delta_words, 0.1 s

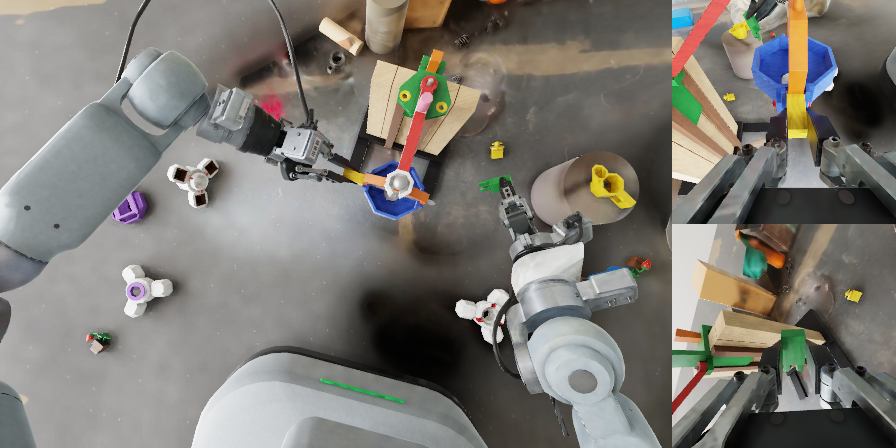R 248 654 106, -1 62 79, 50 68 -53, 21. L -4 630 120, 80 53 -28, -33 0 -94, 16. Camera 967, -5 100 7, 100 5 0

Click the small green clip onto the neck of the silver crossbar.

R left 5 up 6 tipaway 1 ccw 2 tipright 1 close 21 L right 0 tipaway 0 close 16
